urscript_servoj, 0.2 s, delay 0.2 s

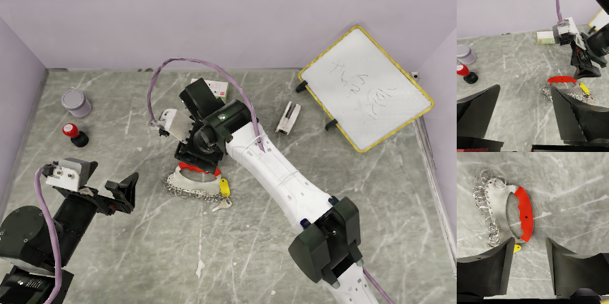R joints 37 150 144 -63 -15 -35, 430 55 70, 14 42 -90, 96 -26 2, 53. L joints -7 63 22 29 7 1, 351 236 179, 95 -26 -17, -25 -97 3, 91. Camera 147 -9 746, 40 1 -92, 1 -100 -1
servoj([0.6534, 2.6093, 2.5174, -1.1003, -0.2591, -0.6051]) # right
rq_move(107) # right
servoj([-0.1300, 1.0929, 0.3919, 0.5103, 0.1286, 0.0093]) # left
rq_move(1) # left

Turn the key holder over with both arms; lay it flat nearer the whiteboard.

servoj([0.6621, 2.6256, 2.5681, -1.1482, -0.2818, -0.6304]) # right
rq_move(109) # right
